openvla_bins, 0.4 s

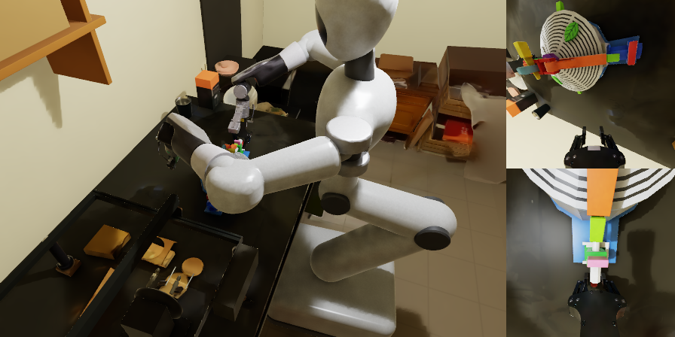R -53 -114 1501, -5 85 53, -97 -17 17, 33. L -282 -27 1203, -20 27 94, -35 88 -32, 32. Camera 976, 0 -72 -69

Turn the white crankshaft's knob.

128 128 128 129 129 127 46 128 128 128 128 128 128 118
